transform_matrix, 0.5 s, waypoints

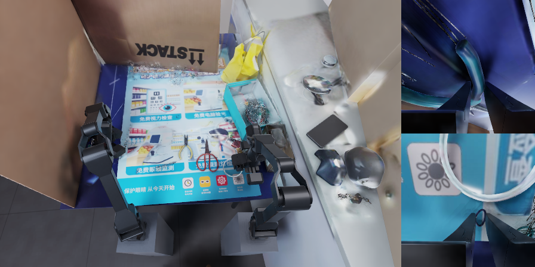R 253 -220 14, 1 0 -100, 100 8 1, 8. L 314 416 13, -37 23 -90, -52 -85 0, 11. Camera -97 5 918, 50 -2 -86, -1 -100 2
right matrix: -0.078 0.997 0.006 0.253 0.997 0.078 0.001 -0.220 0.000 0.006 -1.000 0.014; gripper: 0.008
left matrix: 0.766 -0.523 -0.374 0.314 -0.471 -0.853 0.227 0.416 -0.437 0.002 -0.899 0.013; gripper: 0.011

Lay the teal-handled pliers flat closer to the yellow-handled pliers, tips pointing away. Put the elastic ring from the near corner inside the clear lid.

right matrix: -0.077 0.997 0.009 0.253 0.997 0.077 0.001 -0.220 0.000 0.009 -1.000 0.048; gripper: 0.000
left matrix: 0.767 -0.522 -0.373 0.317 -0.470 -0.853 0.226 0.414 -0.436 0.002 -0.900 0.044; gripper: 0.000
